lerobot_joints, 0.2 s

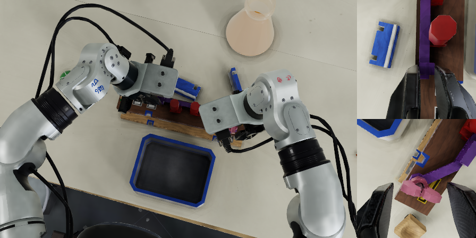R joints -88 -49 66 29 11 2 91, 322 -98 114, -11 25 -96, 87 49 3, 46. L joints -84 44 -66 25 -28 28 -66, 346 49 92, -2 -50 -87, -100 3 0, 12. Camera 102 -44 918, 25 6 -97, 22 -98 0
{"right_j1.pos": -87.9, "right_j2.pos": -48.9, "right_j3.pos": 66.2, "right_j4.pos": 29.1, "right_j5.pos": 11.5, "right_j6.pos": 1.7, "right_j7.pos": 91.4, "right_grip.pos": 55, "left_j1.pos": -84.0, "left_j2.pos": 44.1, "left_j3.pos": -66.1, "left_j4.pos": 25.0, "left_j5.pos": -27.8, "left_j6.pos": 28.0, "left_j7.pos": -65.7, "left_grip.pos": 14}

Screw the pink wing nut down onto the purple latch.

{"right_j1.pos": -95.0, "right_j2.pos": -48.9, "right_j3.pos": 77.5, "right_j4.pos": 23.2, "right_j5.pos": 6.3, "right_j6.pos": -6.9, "right_j7.pos": 88.5, "right_grip.pos": 55, "left_j1.pos": -83.7, "left_j2.pos": 44.1, "left_j3.pos": -66.3, "left_j4.pos": 24.6, "left_j5.pos": -27.9, "left_j6.pos": 28.4, "left_j7.pos": -65.6, "left_grip.pos": 0}
